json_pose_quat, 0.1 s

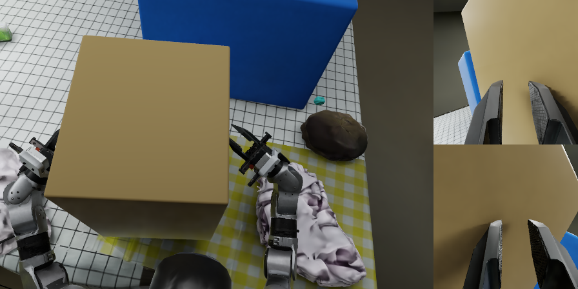R 387 -18 368, 29 85 44, 68 -51 53, 21. L 337 306 349, 81 -45 38, -38 -89 -24, 21. Camera -1 7 959, 51 0 -86, 16 -98 9
{"right": {"position": [0.387, -0.018, 0.368], "rotation": [0.254, -0.316, -0.426, -0.809], "gripper": 0.021}, "left": {"position": [0.337, 0.306, 0.349], "rotation": [0.103, 0.514, -0.209, 0.826], "gripper": 0.021}}

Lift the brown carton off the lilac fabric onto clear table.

{"right": {"position": [0.362, 0.012, 0.369], "rotation": [0.274, -0.255, -0.461, -0.805], "gripper": 0.024}, "left": {"position": [0.321, 0.277, 0.361], "rotation": [0.111, 0.454, -0.284, 0.837], "gripper": 0.024}}
